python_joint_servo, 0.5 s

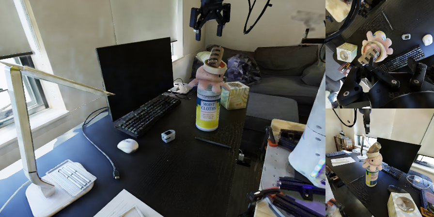R joints -10 -34 4 -138 -6 109 29, 394 -67 417, 7 -15 -99, 55 83 -9, 88. Camera 161 606 483, 50 -74 -44, -84 -54 -5
arm.servo_j([-0.169, -0.595, 0.065, -2.403, -0.098, 1.905, 0.514])
arm.gripper.move(0.088)

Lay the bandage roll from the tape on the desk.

arm.servo_j([-0.321, -0.649, 0.209, -2.510, -0.213, 2.027, 0.959])
